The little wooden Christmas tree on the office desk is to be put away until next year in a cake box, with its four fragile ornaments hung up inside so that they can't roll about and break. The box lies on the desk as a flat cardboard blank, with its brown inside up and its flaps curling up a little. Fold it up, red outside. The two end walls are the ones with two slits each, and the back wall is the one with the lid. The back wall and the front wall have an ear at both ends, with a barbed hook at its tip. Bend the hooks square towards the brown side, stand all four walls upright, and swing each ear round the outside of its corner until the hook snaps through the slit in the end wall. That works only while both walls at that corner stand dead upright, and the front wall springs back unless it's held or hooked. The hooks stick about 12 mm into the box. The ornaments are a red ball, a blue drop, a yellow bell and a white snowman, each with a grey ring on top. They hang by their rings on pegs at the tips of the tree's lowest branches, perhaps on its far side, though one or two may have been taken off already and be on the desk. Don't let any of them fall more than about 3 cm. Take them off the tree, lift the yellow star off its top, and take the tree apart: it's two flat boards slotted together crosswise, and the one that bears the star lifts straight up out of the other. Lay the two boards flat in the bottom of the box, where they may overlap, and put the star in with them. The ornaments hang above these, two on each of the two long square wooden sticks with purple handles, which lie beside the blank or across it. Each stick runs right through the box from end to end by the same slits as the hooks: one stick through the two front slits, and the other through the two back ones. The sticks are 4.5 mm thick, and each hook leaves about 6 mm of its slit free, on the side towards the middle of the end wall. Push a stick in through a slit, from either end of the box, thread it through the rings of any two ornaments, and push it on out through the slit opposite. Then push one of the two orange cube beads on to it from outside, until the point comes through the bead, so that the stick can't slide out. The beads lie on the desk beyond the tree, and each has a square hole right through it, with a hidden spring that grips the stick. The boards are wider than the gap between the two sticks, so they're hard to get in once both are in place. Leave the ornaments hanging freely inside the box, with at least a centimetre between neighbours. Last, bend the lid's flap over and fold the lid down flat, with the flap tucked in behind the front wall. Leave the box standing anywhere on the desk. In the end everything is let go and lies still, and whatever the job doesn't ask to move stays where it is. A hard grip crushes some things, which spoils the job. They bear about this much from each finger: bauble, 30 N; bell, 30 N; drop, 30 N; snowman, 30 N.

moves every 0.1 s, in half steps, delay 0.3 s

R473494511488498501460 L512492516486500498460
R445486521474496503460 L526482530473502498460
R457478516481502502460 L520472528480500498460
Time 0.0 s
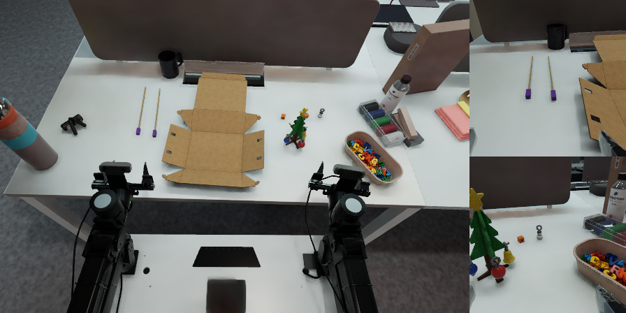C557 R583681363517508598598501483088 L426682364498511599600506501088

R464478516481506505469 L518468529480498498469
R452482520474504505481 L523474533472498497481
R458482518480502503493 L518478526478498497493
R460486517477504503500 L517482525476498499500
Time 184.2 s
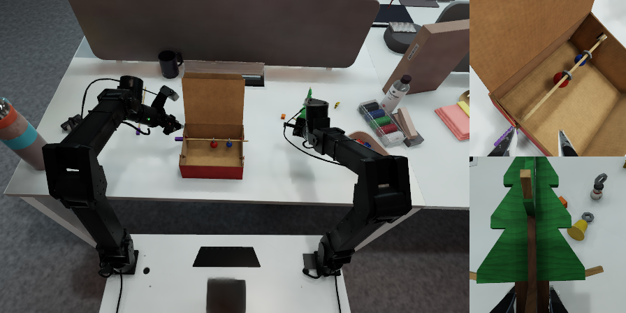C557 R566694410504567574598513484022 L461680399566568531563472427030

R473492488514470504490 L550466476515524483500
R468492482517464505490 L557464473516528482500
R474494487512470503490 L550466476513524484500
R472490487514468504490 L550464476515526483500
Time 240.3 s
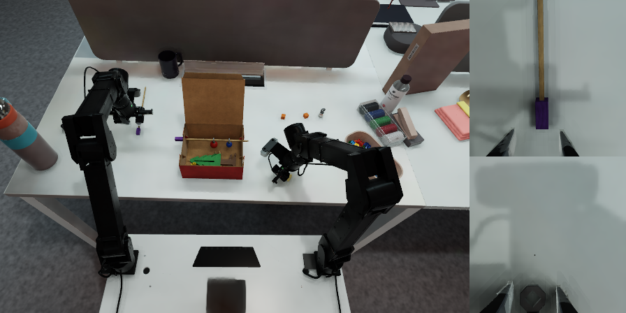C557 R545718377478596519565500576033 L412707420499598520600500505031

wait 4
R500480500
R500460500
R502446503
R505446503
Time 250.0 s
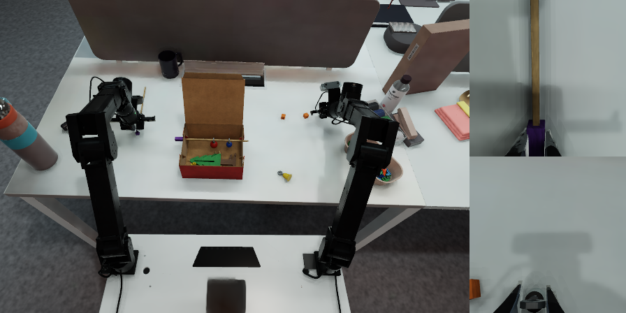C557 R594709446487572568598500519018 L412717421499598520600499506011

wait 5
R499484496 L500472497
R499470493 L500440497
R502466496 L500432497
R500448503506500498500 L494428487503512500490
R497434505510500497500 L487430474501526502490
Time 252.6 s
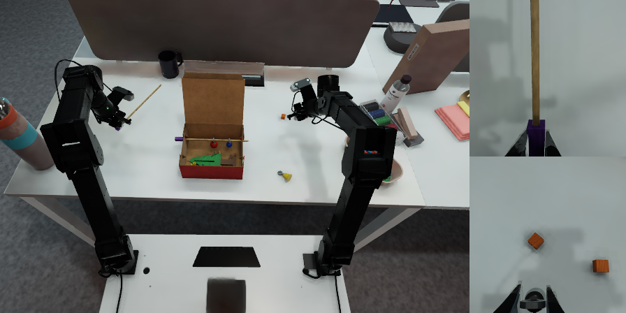C557 R560694428471577556589500547018 L404695408510598517587500450011

R442468487507484499500 L494490482502526499490
R425460483507480499500 L490490477502530499490
R448464495510486500500 L495490484502520499490
R452468494510486500500 L496490482502522499490
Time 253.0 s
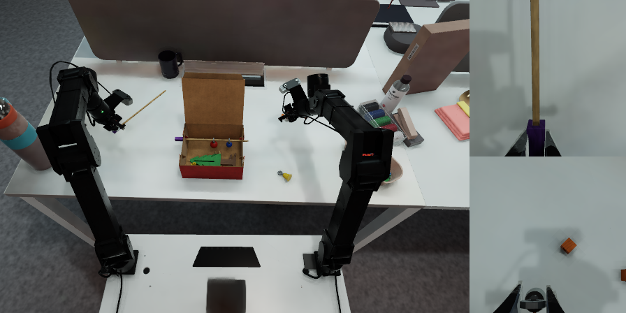C557 R550691424466578552584500555018 L401695405512598515579500439011

R441466490510484500500 L495490478502526499490
R424460484508480501500 L493492475502530499490
R447464494508486501500 L495492484502522499490
R452468494508486501500 L498492484502522499490
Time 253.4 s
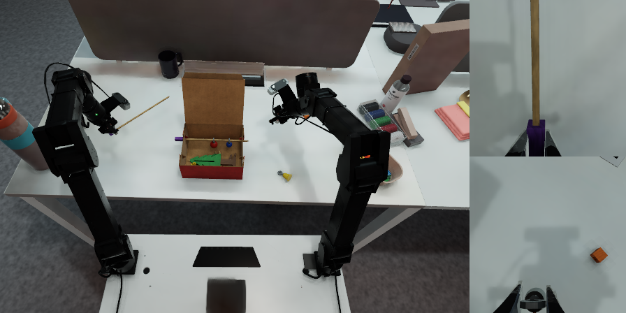C557 R541689420463579549579499561018 L400695402513598514571500430011

R440468489508484501500 L494490479500526497490
R424466481508480501500 L490490475500530497490
R421472478508478501500 L490492475502532499490
R426478477508478501500 L493492475503534498490
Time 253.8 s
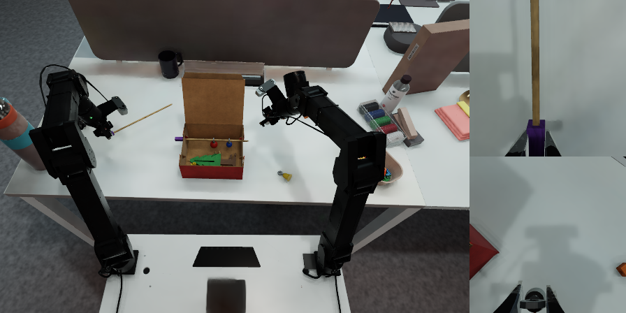C557 R531686416459579545573499568018 L398695399515598512561500420011

R427482479508478501500 L493492475502532496490
R426488477508474501500 L493496475500532497490
R426498474506474501500 L493500475502532499490
R425504473506472501500 L493502475502532499490
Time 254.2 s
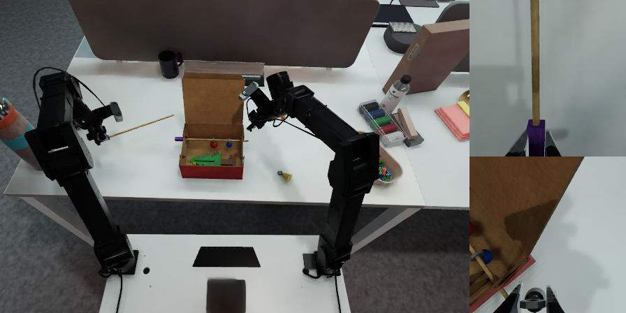C557 R518684410454580539564499577018 L395695395517598509545500411011

R424504471505472503500 L490504475502532499490
R424504471505472503500 L490508475502532499490
R424506471505472503500 L490510475502532499490
R448498485505480503500 L495504484502522499490
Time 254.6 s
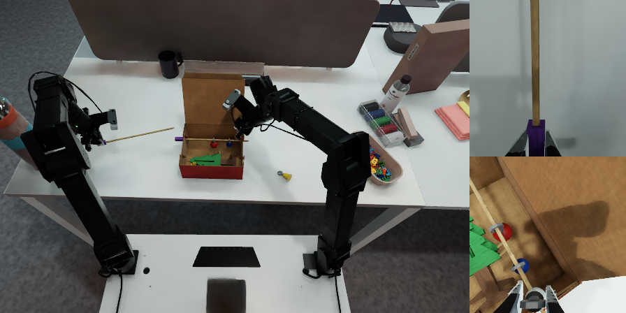C557 R504687402450582530549498587018 L392697390519598505526500403011

R448500483505480503500 L494502487502522499490
R437502478507478505500 L495506484500526500490
R421508468505472503500 L494512479500530500490
R442498482505480506500 L498508484500520500490
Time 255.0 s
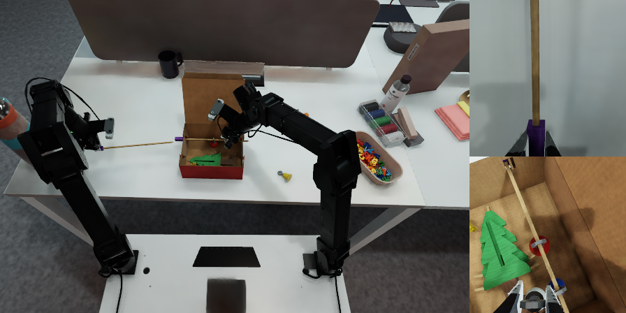C557 R496690397448582522538499592018 L390699387520598503513500401011

R446498484505482506500 L505502491500510500490
R439502477505478506500 L513500494
R428508470504474505500 L516498495
R444500478504480505500 L515494496
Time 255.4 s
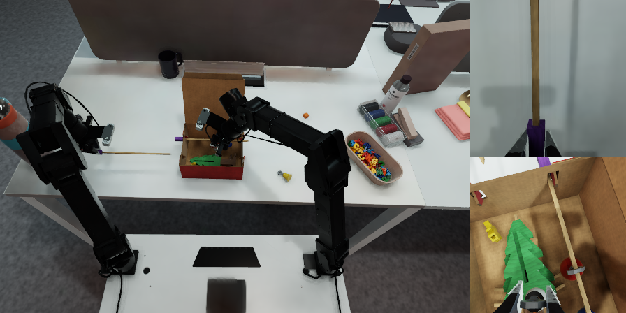C557 R486693391446583515527499596018 L389702385520598500500500400011

R454496488504484505500 L513492497
R459496489505486506500 L513492497
R456498486505486506500 L513494497
R459496487505486506500 L513494497
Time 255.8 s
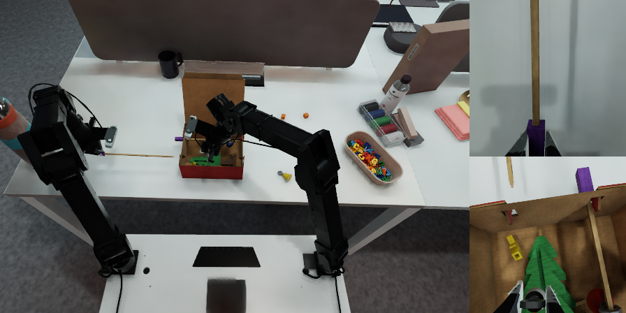C557 R477696385446584508515500599018 L392703384520598500498500400011

R464492493505488506500 L510492497
R469492496503490508500 L509492498
R472492497503492508500 L509492498
R472492497503492508500 L509494498
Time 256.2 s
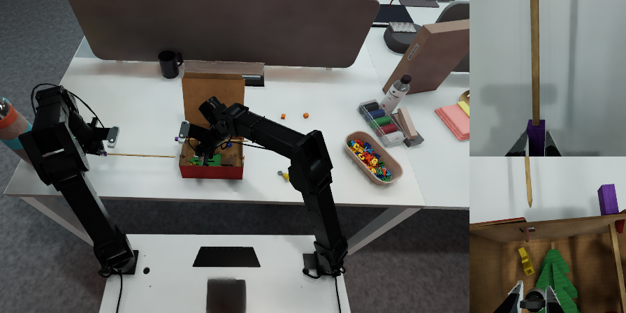C557 R473698383446584505509500600018 L393703384520598500498500400011

R471490495503492508500 L509492498
R471490495503492508500 L508492497
R478490497503492508500 L506492498
R481488502505494506500 L505494496
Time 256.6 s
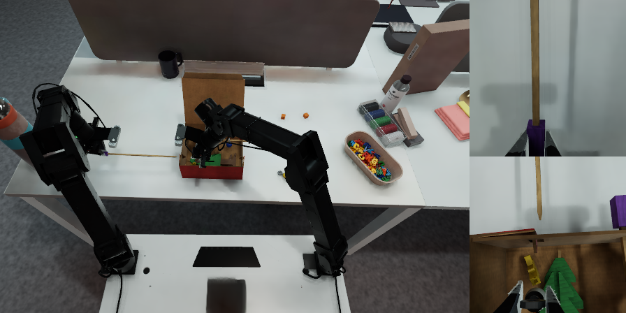C557 R470698381446584502505501600018 L394703384519598500498500400011

R484488505505496506500 L503494498
R484488505505498506500 L503492498
R487490506505498506500 L503494498
R487488506505498506500 L504496499
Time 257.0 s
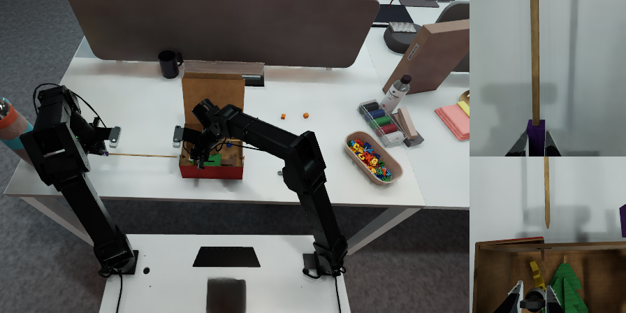C557 R469699380446584501503501600018 L395703384519598500498500400011

R488490504503498508500
R490492503502498506500
R494496502
hold
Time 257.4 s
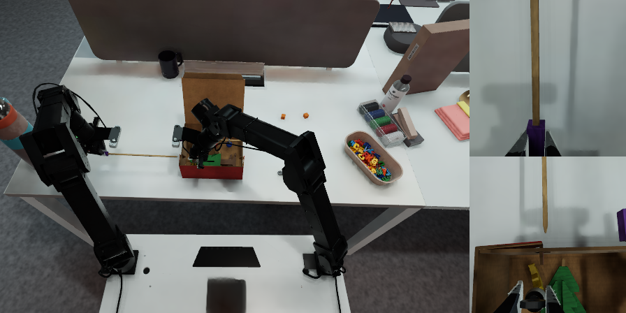C557 R468698380445584502503500600018 L395702384519598500498500400011

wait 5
L502500503
hold
hold
hold
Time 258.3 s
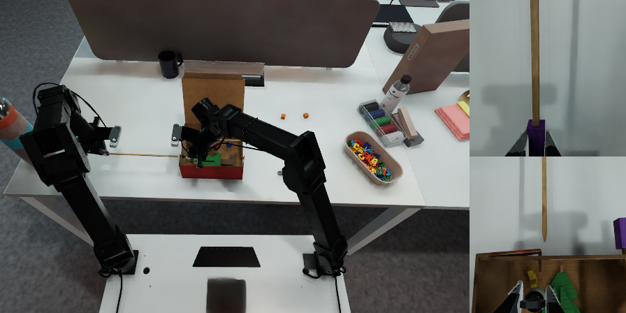C557 R467697381443582502502499600018 L395702384520598500498500400011

hold
L506504498
L512504499
L517504499
L517500502
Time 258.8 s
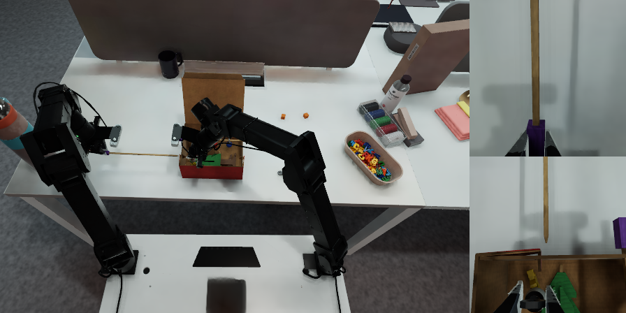C557 R467697381443582502502499600018 L396702384520598500498500400011

L517500502
L517500502
L518502501
L518502501
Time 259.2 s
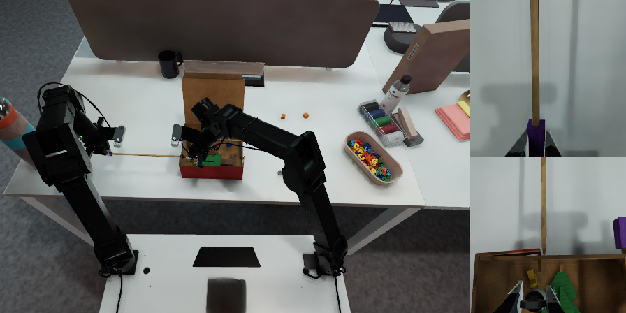C557 R467697381443582502502499600018 L399702384520598499498500400011

L517500502
L515500503
L510500503
L511502501
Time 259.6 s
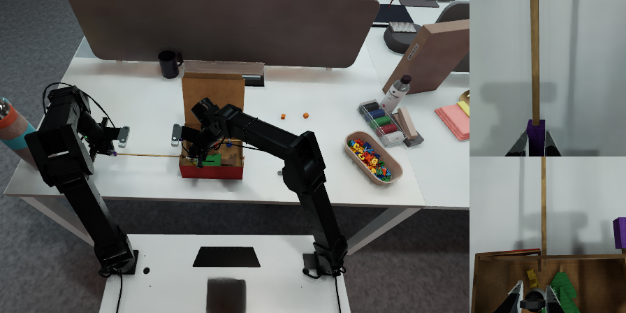C557 R467697381443582502502499600018 L402702384520598499498500400011

L513502500
L511500501
L504500502
hold
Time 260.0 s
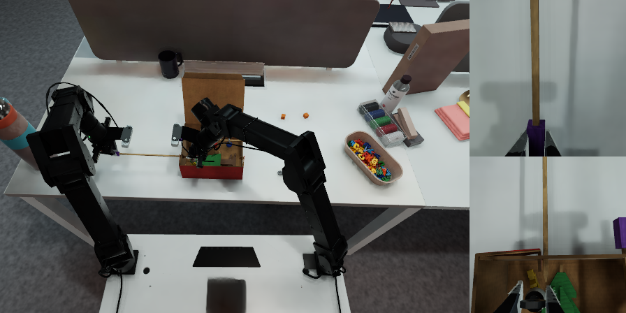C557 R467697381443582502502499600018 L405702384520598499498500400011

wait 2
R524480491 L514508499502498493490
R546462484 L528514496501498489490
R549452484 L530514496501498489490
R549448482 L533514500501498489490
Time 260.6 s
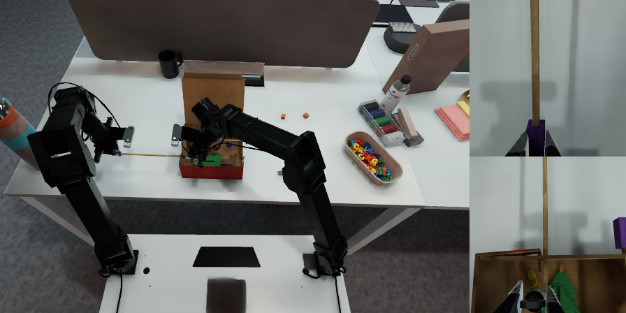C557 R467698381444583501502500600018 L406702384520598500498500400011

R555454477 L534514501501500489490
R551458480 L532514502501500489490
R548468487502498499500 L538514503501500489490
R551482490 L545516502502500486490
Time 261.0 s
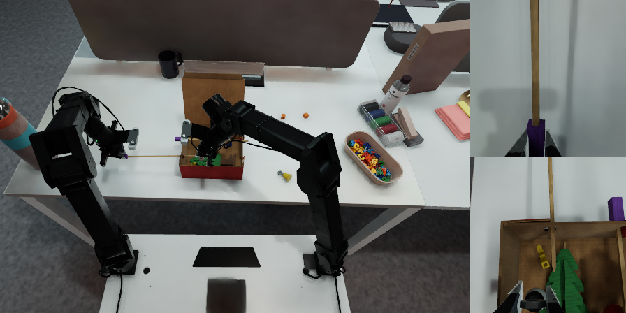C557 R476690378443582502502499600018 L411705383527596500499500400011

R543514506 L532512502501500489490
R529534518 L512504503
R514534514
R504528515
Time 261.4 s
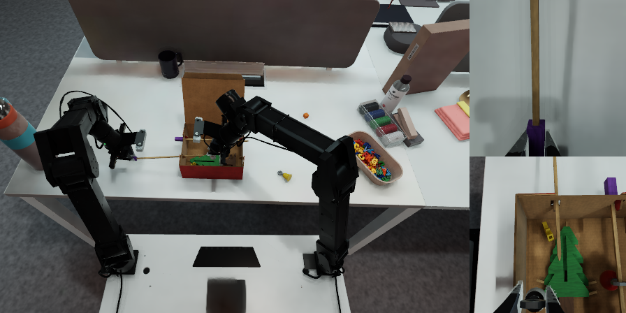C557 R485685376444583502502499600018 L419708383534594500499500400011

R500526513
R503528513
R501524512
R499518508
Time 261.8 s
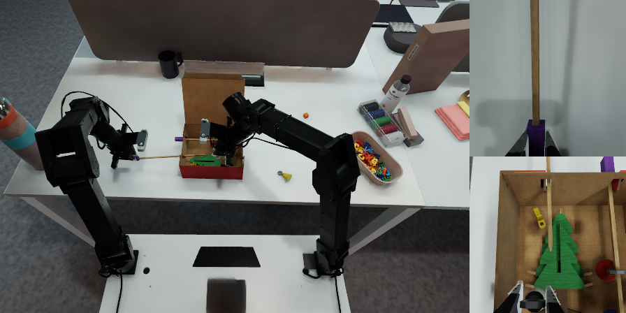C557 R488691379444583502502499600018 L420708383535593500499501400011

R501516507
R502514506
R502514506
R501516504
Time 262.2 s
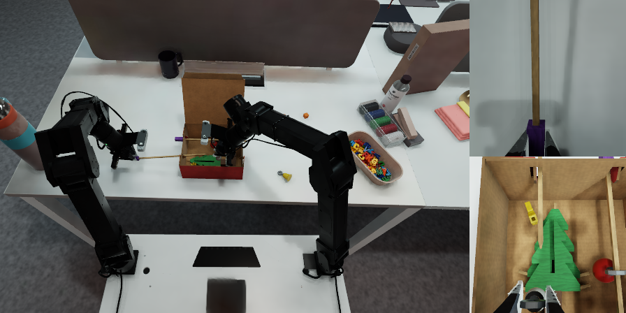C557 R489695382444583502502498600018 L419708383536593501499501400011

R500512503
R500506500
hold
hold
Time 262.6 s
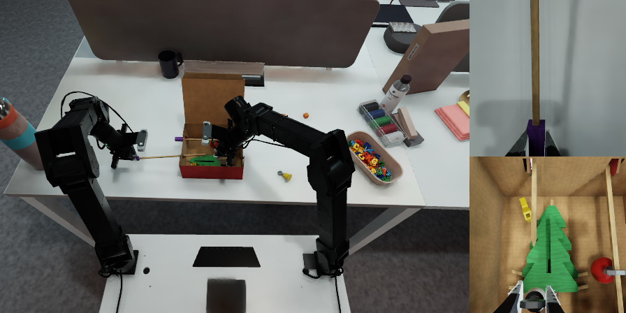C557 R489698383444583502502498600018 L419708383536593501499501400011

hold
R489502499
R480502498
R476502499
R480500501
R482500504
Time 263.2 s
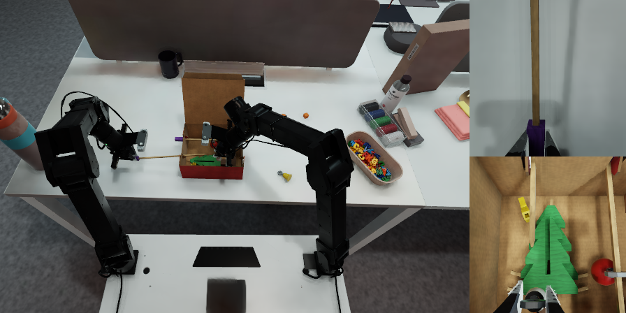C557 R488699383444583502501499600018 L419708383536593501499501400011

R484500502
R484500502
R485500504
R491500505
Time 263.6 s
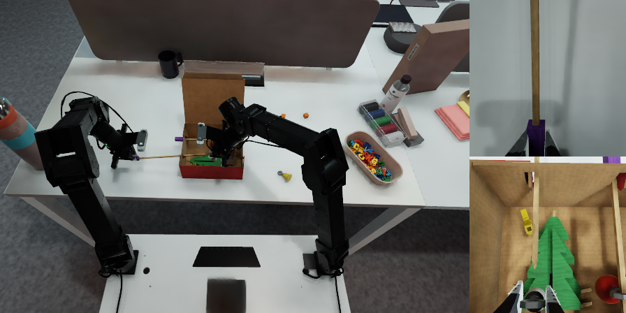C557 R484699383443582501500499600018 L419708383536593501499501400011

hold
hold
hold
hold
